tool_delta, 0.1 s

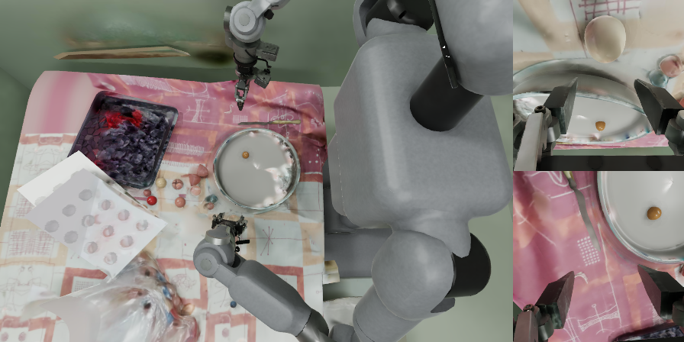R -44 922 524, -8 97 -21, -22 -22 -95, 66. L -77 1000 145, 8 89 44, -99 0 17, 57. Camera 1064, 0 96 29, 100 0 0

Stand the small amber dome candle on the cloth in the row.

R500500500500500500501 L463502509502501507501
